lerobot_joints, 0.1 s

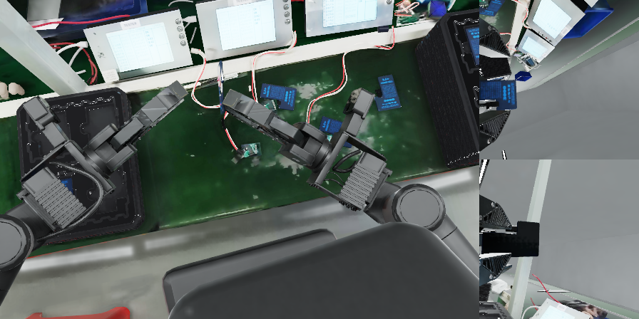R joints 23 -20 12 -116 -92 26 22, 369 -8 230, 65 73 21, 22 8 -97, 32. L joints 4 54 -23 -116 110 24 -16, 399 67 238, 50 -86 -2, -24 -16 96, 69. Camera 151 26 850, 20 -4 -98, -22 -98 0
{"right_j1.pos": 23.3, "right_j2.pos": -20.2, "right_j3.pos": 11.5, "right_j4.pos": -116.3, "right_j5.pos": -92.4, "right_j6.pos": 26.0, "right_j7.pos": 22.2, "right_grip.pos": 30, "left_j1.pos": 4.1, "left_j2.pos": 53.5, "left_j3.pos": -22.6, "left_j4.pos": -115.6, "left_j5.pos": 110.1, "left_j6.pos": 23.7, "left_j7.pos": -15.9, "left_grip.pos": 64}

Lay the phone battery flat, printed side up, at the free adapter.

{"right_j1.pos": 23.3, "right_j2.pos": -20.2, "right_j3.pos": 11.5, "right_j4.pos": -116.3, "right_j5.pos": -92.4, "right_j6.pos": 26.0, "right_j7.pos": 22.2, "right_grip.pos": 17, "left_j1.pos": -4.8, "left_j2.pos": 48.6, "left_j3.pos": -26.1, "left_j4.pos": -109.9, "left_j5.pos": 114.3, "left_j6.pos": 29.1, "left_j7.pos": -14.2, "left_grip.pos": 65}
